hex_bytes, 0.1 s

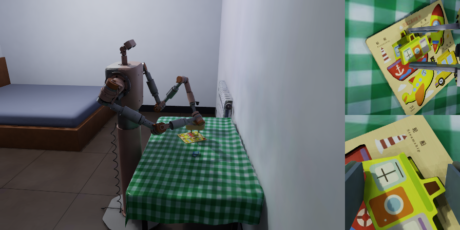R 178 828 1892, 6 74 67, 100 -2 -8, 49. L 182 708 1992, 24 82 -52, -9 -51 -85, 78. Camera 863, 0 34 94, 100 0 0

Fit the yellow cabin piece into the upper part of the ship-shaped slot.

7FF81D8018008008006F7800800800800800800004
